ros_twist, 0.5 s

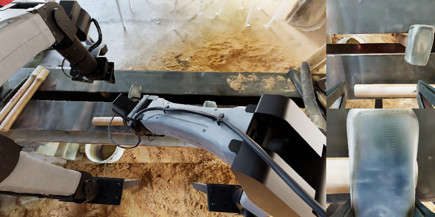R 224 54 29, 24 0 -97, 1 -100 0, 49. L 352 239 160, 18 0 -98, 0 -100 0, 79. Camera 51 -6 549, 45 4 -89, 5 -100 -2

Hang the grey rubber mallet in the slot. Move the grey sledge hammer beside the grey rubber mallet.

right_twist: {linear: {x: 0.005, y: 0.001, z: 0.009}, angular: {x: 0.02, y: -0.03, z: 0.00}}
right_gripper: {position: 0.072}
left_twist: {linear: {x: 0.000, y: 0.000, z: 0.000}, angular: {x: 0.00, y: 0.00, z: 0.00}}
left_gripper: {position: 0.078}
